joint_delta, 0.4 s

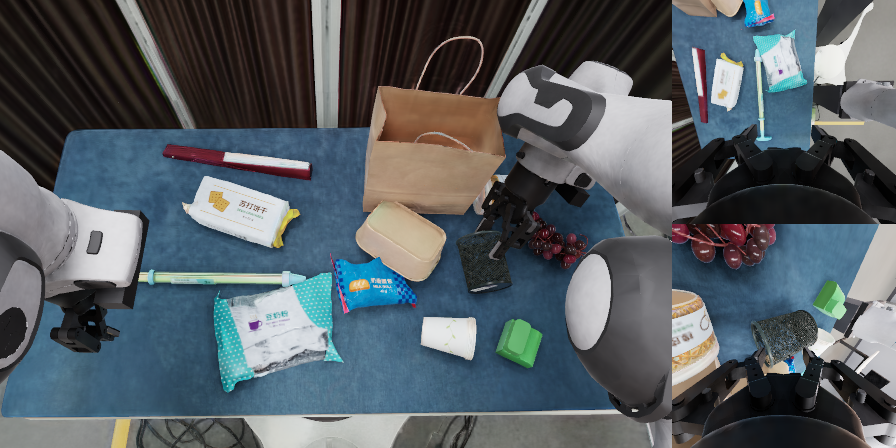R joints -7 34 -6 -103 17 99 23, 488 -302 89, -52 35 -78, -85 -11 52, 59. L joints 0 -41 0 -154 1 112 45, 328 252 316, 0 2 -100, -100 1 0, 85. Camera 190 -12 869, 39 -1 -92, 0 -100 1

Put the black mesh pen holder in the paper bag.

R564347482331379575563500
